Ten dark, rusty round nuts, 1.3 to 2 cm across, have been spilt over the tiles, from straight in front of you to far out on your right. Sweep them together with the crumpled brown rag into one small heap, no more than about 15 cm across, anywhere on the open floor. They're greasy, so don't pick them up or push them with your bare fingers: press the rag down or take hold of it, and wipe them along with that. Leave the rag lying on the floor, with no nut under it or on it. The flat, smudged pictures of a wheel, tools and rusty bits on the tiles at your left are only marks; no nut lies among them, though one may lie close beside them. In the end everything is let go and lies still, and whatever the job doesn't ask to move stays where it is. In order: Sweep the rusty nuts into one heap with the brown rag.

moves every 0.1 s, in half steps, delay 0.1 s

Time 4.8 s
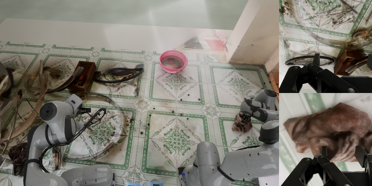C556 R695796387503600498452499412058e643669299 L408714366498589546400501493088e434667218

R496496499
R496498499
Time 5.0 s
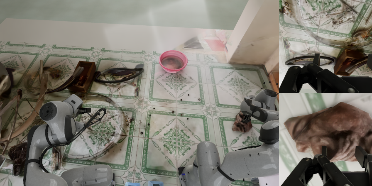C556 R695796387503600498453500412058e643669299 L408714366498589546400501493088e434667218

R497498497
R497498497
R497498497
R498500495
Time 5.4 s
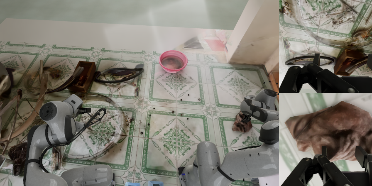C556 R694795388503600498453500412058e643669299 L408714366498589546400501493088e434667218

R499502491
R500504489
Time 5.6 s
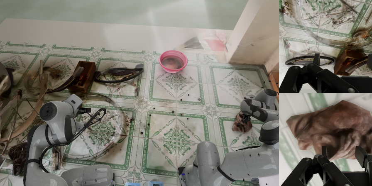C556 R694795388503600498453500412058e643669299 L408714366498589546400501493088e434667218

R502504490
R502506490
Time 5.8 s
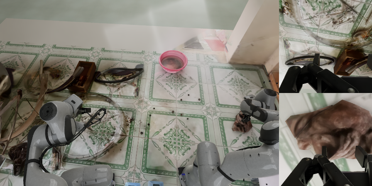C556 R694795388503600498453500412058e643669299 L408714366498589546400501493088e434667218

R503504492
R503504492
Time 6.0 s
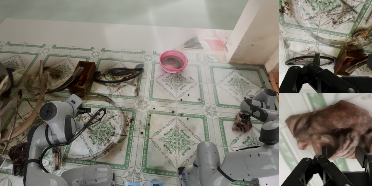C556 R694795387503600498453499412058e643669299 L408714366498589546400501493088e434667218

R505504493
R504504495
R506504496e499500502
R506504496
R506504496
R506504496e483486524
R506504496e465474545
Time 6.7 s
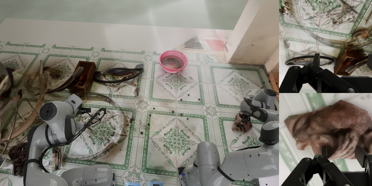C556 R694795387503600497452499412058e643669299 L408714366498589546400501493088e434667218

R504502499e448462566
R504490508e429452583
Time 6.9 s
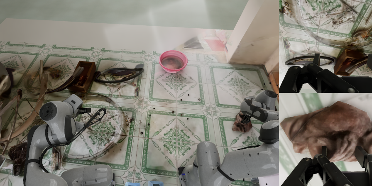C556 R694799385499600498451498413058e642669302 L408714366498589546400501493088e434667218

R502474511498498493500e416446591
R500468511499498491500e410450588
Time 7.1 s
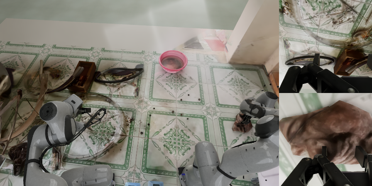C556 R695799386500600498452498412058e637666308 L408714366498589546400501493088e434667218

R496474505500498494500
R496488494
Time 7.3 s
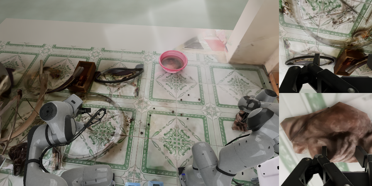C556 R694794389503600497453499412058e630662315 L408714366498589546400501493088e434667218

R499504485
R502516484
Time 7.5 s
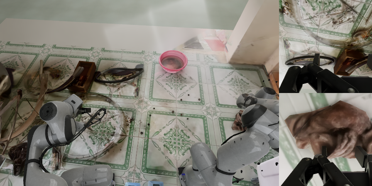C556 R694794387504600497453499412058e628661315 L408714366498589546400501493088e434667218

R503518492
R499512504
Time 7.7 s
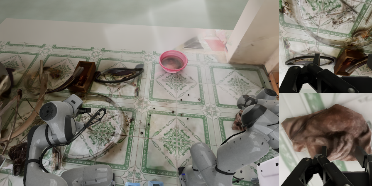C556 R695795385503600497452499412058e628661315 L408714366498589546400501493088e434667218

R497506514
R497504514
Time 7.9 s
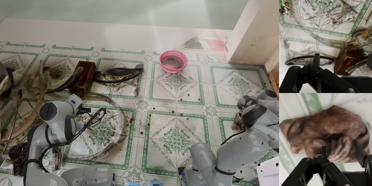C556 R694795385503600497452499412058e628661315 L408714366498589546400501493088e434667218

R500504513
R502504511
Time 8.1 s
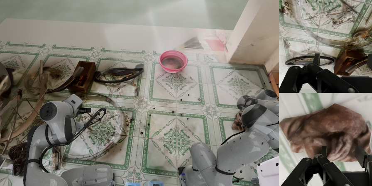C556 R694795386503600498453499412058e628661315 L408714366498589546400501493088e434667218

R504502508
R506500507
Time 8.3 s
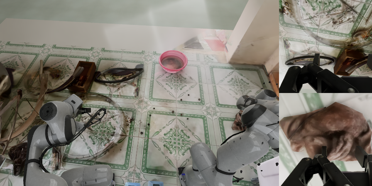C556 R694796386503600498453499412058e629661315 L408714366498589546400501493088e434667218

R505500504
hold
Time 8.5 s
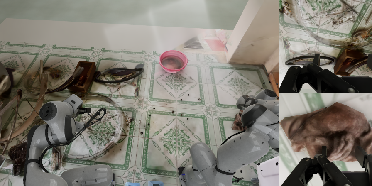C556 R694796387503600498453500412058e629662316 L408714366498589546400501493088e434667218

hold
hold
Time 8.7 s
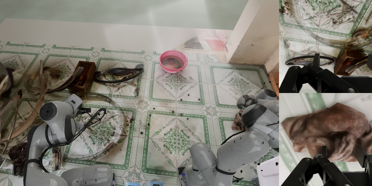C556 R695796387503600498453500412058e629662316 L408714366498589546400501493088e434667218

hold
hold
R499498497
R499498496
R499498496
R499498496
R499498496
R499498496
R499498496
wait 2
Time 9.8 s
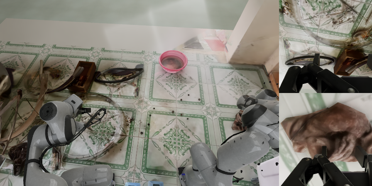C556 R694796387503600498452499412058e629662315 L408714366498589546400501493088e434667218

hold
hold
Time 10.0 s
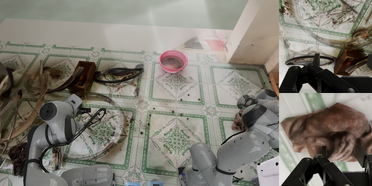C556 R694796387502600498452499412058e630662316 L408714366498589546400501493088e434667218

R499510504500502500500
R498520506501502503500
R498532510
R500542513503504503500e541532492
R500546517503506503500e549538488
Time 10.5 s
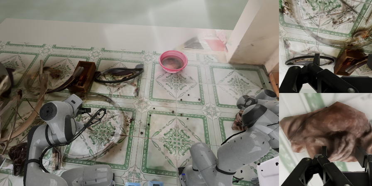C556 R693798387501600498452499412058e631663315 L408714366498589546400501493088e434667218

R506548517503506503500
R506548517
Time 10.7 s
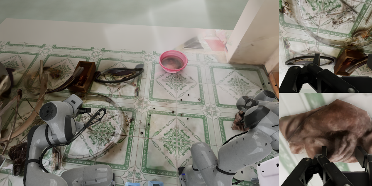C556 R693800388500600499451499413058e634665314 L408714366498589546400501493088e434667218

R503550520
R489548530500498500500e543542499
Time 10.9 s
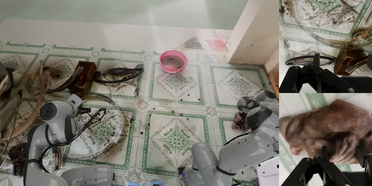C556 R694800389500600500450500413058e635666314 L408714366498589546400501493088e434667218

R477544540500494500500e541542498
R452542568501486503500
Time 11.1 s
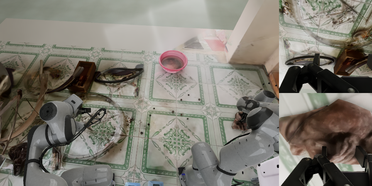C556 R693801392501600499452500412058e637667313 L408714366498589546400501493088e434667218

R433540590501480504500
R410538616501472504500
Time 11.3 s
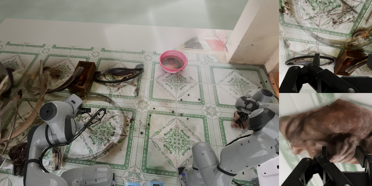C556 R689801397500600500457500410058e638669315 L408714366498589546400501493088e434667218

R397538630499468502500
R391536639499464502500
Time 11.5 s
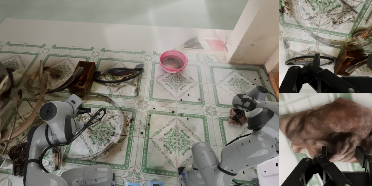C556 R683802404500600500463500407058e637670317 L408714366498589546400501493088e434667218

R391536639497462501500e510560572
R395536636498462499500e509566574
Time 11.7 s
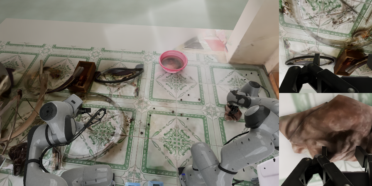C556 R675802415500600500472500404058e637672322 L408714366498589546400501493088e434667218

R399536636500462500500
R402536634500462500500
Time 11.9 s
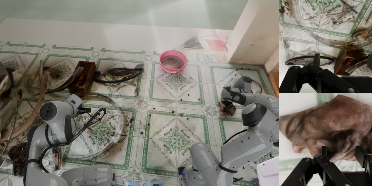C556 R665802427500600500483500401058e636676328 L408714366498589546400501493088e434667218

R400536634499462502500
R395536630499460502500
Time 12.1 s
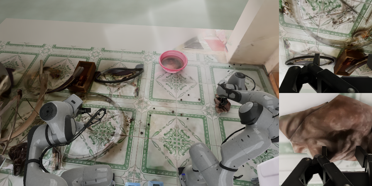C556 R659802433500600500490500401058e635679332 L408714366498589546400501493088e434667218

R392536626500458500500
R398538603500464500500
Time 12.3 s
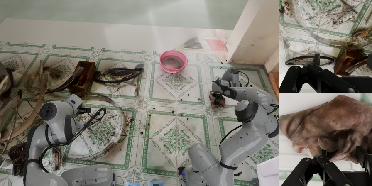C556 R651802442499600500499500400058e634682337 L408714366498589546400501493088e434667218

R405538584500468500500
R425536553500478500500
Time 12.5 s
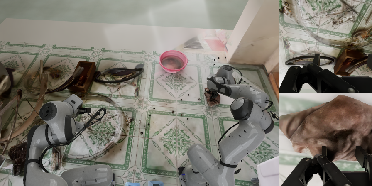C556 R643802449499600500507500400058e631685341 L408714366498589546400501493088e434667218

R440536531500484500500
R462536516500490500500
